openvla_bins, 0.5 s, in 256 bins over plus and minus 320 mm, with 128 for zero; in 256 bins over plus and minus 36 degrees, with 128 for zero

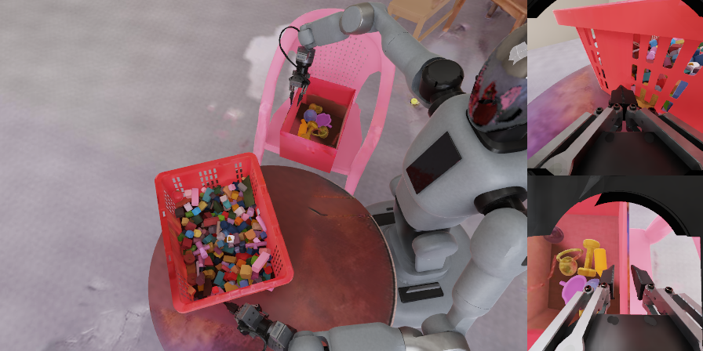R 140 -324 1632, -17 85 50, -94 -29 18, 28. L -120 391 1112, -80 -27 53, 54 -72 44, 0. Camera 1229, 0 -52 -86

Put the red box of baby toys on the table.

128 130 131 128 127 128 0 128 126 129 128 128 128 0
